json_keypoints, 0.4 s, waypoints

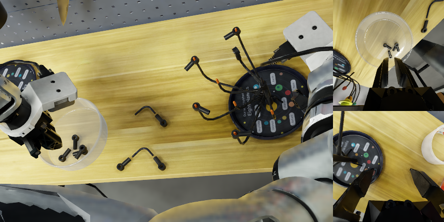R 332 -162 16, 42 24 -87, 59 -80 7, 82. L 212 243 55, -2 -1 -100, -72 -69 2, 13. Camera -15 -215 697, 37 37 -85, 15 -93 -33
{"right": {"points": [281.5, -190.8, 121.1, 302.1, -121.1, 12.9, 362.4, -202.7, 19.7]}, "left": {"points": [213.9, 244.3, 175.4, 199.9, 231.2, 55.7, 223.8, 254.2, 55.0]}}

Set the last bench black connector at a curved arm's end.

{"right": {"points": [280.2, -190.8, 120.1, 300.2, -122.4, 11.0, 359.9, -204.6, 17.8]}, "left": {"points": [216.9, 242.0, 176.7, 197.0, 236.7, 57.4, 218.0, 261.7, 57.2]}}
